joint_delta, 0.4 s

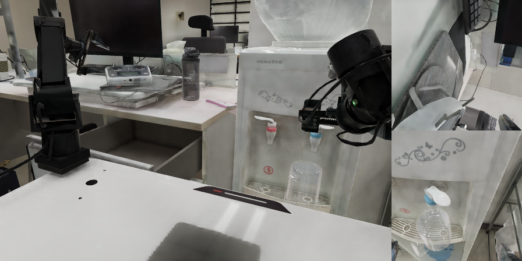R joints 52 64 13 15 39 24, 249 -164 72, 87 9 -48, 11 -99 1, 87. L joints 50 148 141 -40 62 -45, 499 657 154, 86 -33 -40, 38 -12 92, 87. Camera -304 -110 230, 86 40 -33, 42 -91 0

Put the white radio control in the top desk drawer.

L467445376611477442501
